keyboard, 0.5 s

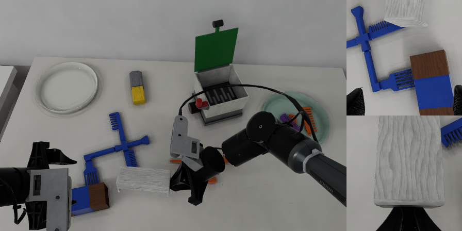R 8 609 180, -61 77 -17, 9 28 96, 13. L -207 528 158, 36 88 31, 6 31 -95, 73. Camera 688, 0 86 51, 100 0 0

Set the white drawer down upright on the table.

R> d2 r48 w3 k16 e21 j4 x13 L> d64 r91 s26 i19 e9 l10
